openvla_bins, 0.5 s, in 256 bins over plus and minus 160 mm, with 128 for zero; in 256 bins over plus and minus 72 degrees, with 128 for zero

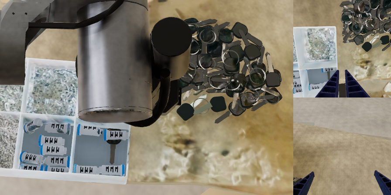R 301 -162 802, -20 -63 75, 98 -19 10, 103. L -14 11 792, 6 15 99, 100 3 -7, 13. Camera 854, 6 -27 -96

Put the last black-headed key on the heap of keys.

128 128 128 128 128 128 255 90 180 115 130 118 131 30
